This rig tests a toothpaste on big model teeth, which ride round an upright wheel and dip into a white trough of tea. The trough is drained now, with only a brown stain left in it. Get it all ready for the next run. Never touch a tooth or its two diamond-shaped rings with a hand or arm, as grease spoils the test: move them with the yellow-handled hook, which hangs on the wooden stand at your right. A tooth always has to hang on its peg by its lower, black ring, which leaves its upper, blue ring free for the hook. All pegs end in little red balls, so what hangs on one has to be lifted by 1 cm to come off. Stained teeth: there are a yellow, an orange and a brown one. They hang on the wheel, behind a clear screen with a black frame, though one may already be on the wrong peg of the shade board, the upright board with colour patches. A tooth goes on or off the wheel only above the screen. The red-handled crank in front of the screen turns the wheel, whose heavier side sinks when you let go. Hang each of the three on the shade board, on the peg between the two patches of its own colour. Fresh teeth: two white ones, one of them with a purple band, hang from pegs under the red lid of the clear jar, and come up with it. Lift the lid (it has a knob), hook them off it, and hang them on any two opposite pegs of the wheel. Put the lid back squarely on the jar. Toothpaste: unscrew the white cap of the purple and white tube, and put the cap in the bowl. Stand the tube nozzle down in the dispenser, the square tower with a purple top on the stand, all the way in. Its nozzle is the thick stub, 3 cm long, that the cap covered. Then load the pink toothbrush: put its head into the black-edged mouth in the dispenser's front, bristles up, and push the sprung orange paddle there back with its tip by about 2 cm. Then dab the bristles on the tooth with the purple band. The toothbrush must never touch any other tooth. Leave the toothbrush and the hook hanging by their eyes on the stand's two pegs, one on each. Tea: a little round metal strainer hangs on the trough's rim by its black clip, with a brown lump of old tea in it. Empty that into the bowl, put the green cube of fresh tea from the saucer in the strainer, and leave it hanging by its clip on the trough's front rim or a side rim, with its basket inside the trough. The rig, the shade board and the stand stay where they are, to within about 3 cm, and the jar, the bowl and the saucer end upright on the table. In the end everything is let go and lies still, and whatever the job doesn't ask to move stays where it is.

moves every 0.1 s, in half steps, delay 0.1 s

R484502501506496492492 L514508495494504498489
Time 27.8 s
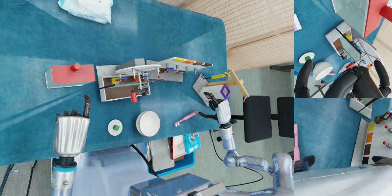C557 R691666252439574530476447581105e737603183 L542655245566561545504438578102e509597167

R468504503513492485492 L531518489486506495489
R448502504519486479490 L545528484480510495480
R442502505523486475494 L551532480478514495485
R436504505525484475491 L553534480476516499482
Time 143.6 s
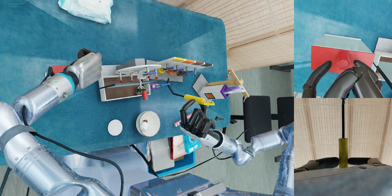C557 R606599253488505599401499488015e705576226 L540655279500600504596499529037e524576208

L531468471512496491500
L542476464519494489500
L546488456515492489500
L546488460514494491500
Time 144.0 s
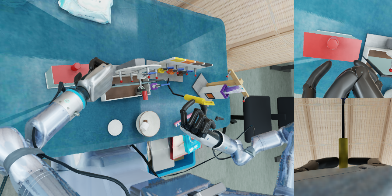C557 R606599253488505599401499488015e705576226 L547649273504599515595491530037e521566204

L550492462514494491505
L552496464514494493505
L554500466512496495500
L555502468510496496500
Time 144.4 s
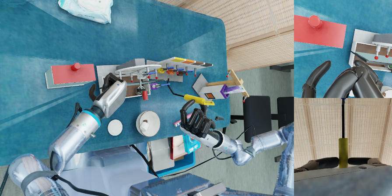C557 R606599253488505599401499488015e705576226 L558648265508596527594484531039e519565200

L557506473510496498500
L559510473510496498500
L559512475510498500500
L561514477508500500500
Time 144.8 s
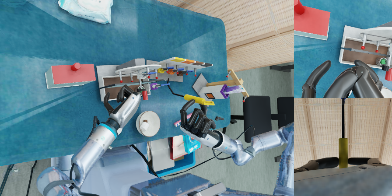C557 R606599253488505599401499488015e705576226 L569649260506593537593482531039e517569199

L563514479508500502500
L563516481508500504500
L563518483506500504505
L561518485506502506505
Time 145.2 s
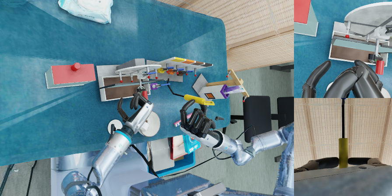C557 R606599253488505599401499488015e705576226 L582652256502590544594483528040e518577200

L563520485506504510500
L563520487505504512500
L565522489505506512500
L560522491505506514500
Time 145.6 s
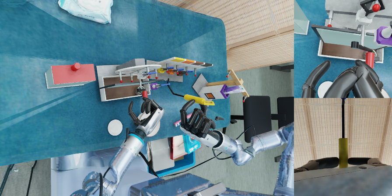C557 R606599253488505599401499488015e705576226 L594656254495587550596491525041e521586203

L538514494502504508500
L532514495500504508500
L532514499503506512500
L534514496500508510500
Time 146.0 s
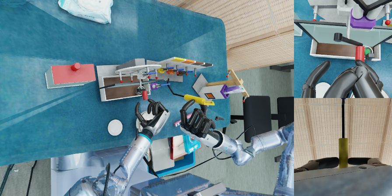C557 R606599253488505599401499488015e705576226 L602660253489584553598500521041e525591207

L526510499502506510500
L516506499502502506500
L514506497500502504500
L514504501500502504500
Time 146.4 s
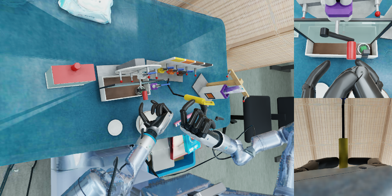C557 R606599253488505599401499488015e705576226 L607662252485583554598506518041e529593210

L516504499500504504500
L516506499502504506500
L516506499502502506500
L514504501500502504500
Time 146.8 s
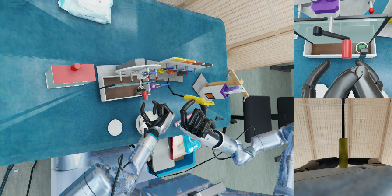C557 R606599253488505599401499488015e705576226 L609663252483582555598510515041e531593211

L508502500
hold
hold
hold
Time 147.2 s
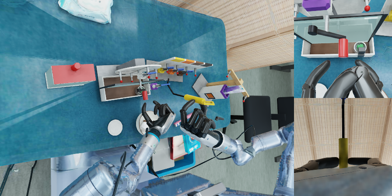C557 R606599253488505599401499488015e705576226 L611664252483582555598511515041e533594212

hold
L498506510
L495514520
L495516526
L497516524
L497516524
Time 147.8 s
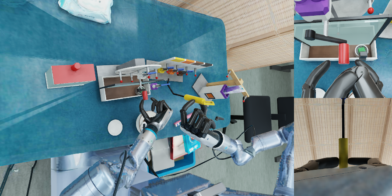C557 R606599253488505599401499488015e705576226 L610667256482582555598511515041e533594212

L497518522
L499510514502500500460
L502502504500500500460
L502498500500500500485
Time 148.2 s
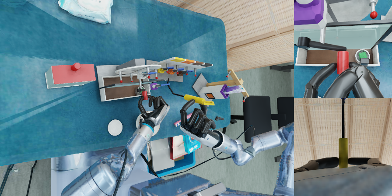C557 R606599253488505599401499488015e705576226 L609669259482581555598511515019e534595213

L500498500500500500485
L500498500500500500485
L496504500
L490508500
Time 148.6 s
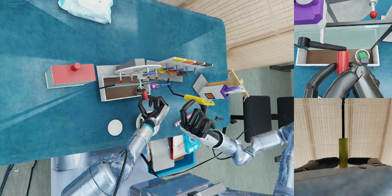C557 R606599253488505599401499488015e705576226 L609669259482581555598511515019e534595213

L484512497
L480514497
L474512497
L472508497
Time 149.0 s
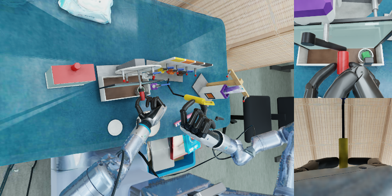C557 R606599253488505599401499488015e705576226 L607672259482582555598511515019e533596211

L470504497
L472500497
L472494497
L474490497
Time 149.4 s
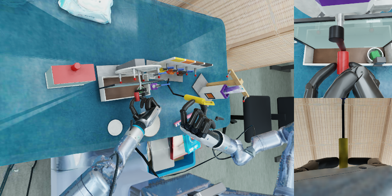C557 R606599253488505599401499488015e705576226 L601673258482582555598512515019e530595210

L476486497
L476482497
L480478497
L482476499
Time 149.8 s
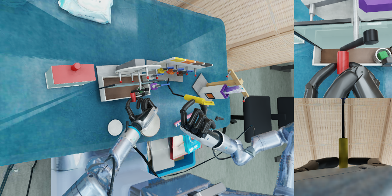C557 R606599253488505599401499488015e705576226 L596671257482582555598512515019e527591208

L486474499
L490472500
L494470500
L498468500
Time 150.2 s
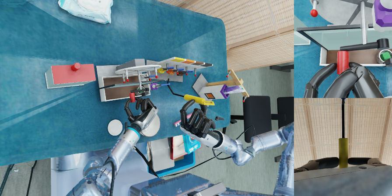C557 R606599253488505599401499488015e705576226 L593666257482582555598512515019e525587208

L502468502
L506470502
L510472502
L512474503
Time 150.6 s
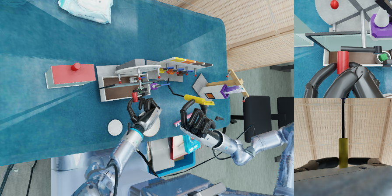C557 R606599253488505599401499488015e704576226 L593661257482582555598512515019e524582208

R496510504498500494490 L512478503
R492520508496502490490 L512484503
R490516506496502490490 L510488502
R490512504498500498490 L506492502
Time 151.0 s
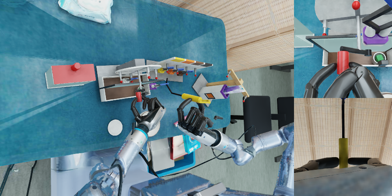C557 R606602254490507599401504489015e703575226 L595658257482582555598511515019e525580208

R492510504502498504490 L502496502
R494512504502498506490
R496514506502500506490
R496514506504500506490
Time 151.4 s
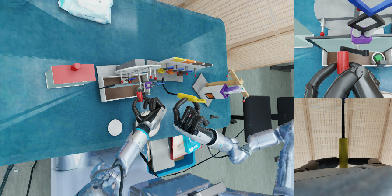C557 R604604255488506599401501488015e702578227 L596657257482582555598511515019e525580208

R498512506
R500506504
hold
hold
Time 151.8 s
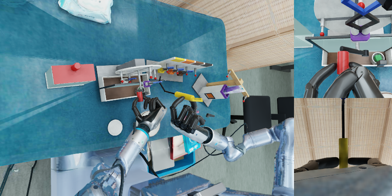C557 R603606255488505599401500488015e701582227 L596657257482582555598511515019e525579208

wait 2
R499500514
R497500528
R494496534
R493494532
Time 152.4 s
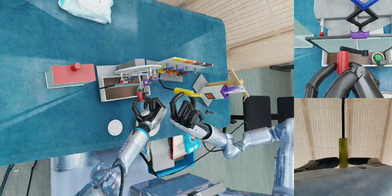C557 R603606259488506599401499489015e701581227 L596657257482582555598511515019e525579208

R493506522
R495516512
R496526500
R498528496
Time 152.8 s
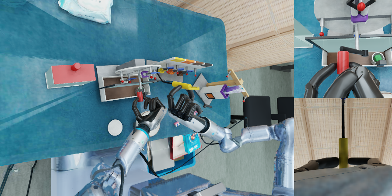C557 R602608263488505599401499488015e700582227 L596657257482582555598511515019e525579208

R503524480
R505518468
R516516463
R526512465496502500490
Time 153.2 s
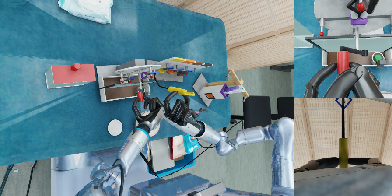C557 R603613259488504599401500488015e700586227 L596657257482582555598511515019e525579208

R545516478492506498490
R561522489488508495490
R566522497490508494490
R564520495492506494490
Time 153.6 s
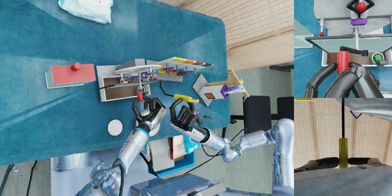C557 R613616255492511599400501492015e707587224 L596657257482582555598511515019e525579208

R566520495490508494490
R564520495490508494490
R564520493492508494490
R566522493492508494490
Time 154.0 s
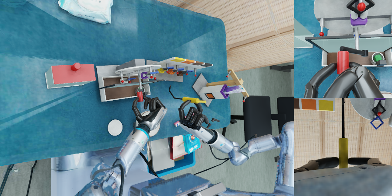C557 R626621253498517598400505497015e716583220 L596657257482582555598511515019e525579208

R564522495490508496490
R564522495490508496490
R566522493492508494490
R564520493492508494490
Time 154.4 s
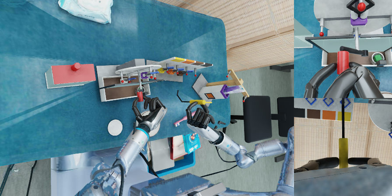C557 R639625252504524597400508502015e723580215 L596657257482582555598511515019e525579208

R564520493492510494490
R566520493494510494490
R564522493494508496490
R564522493494510496490
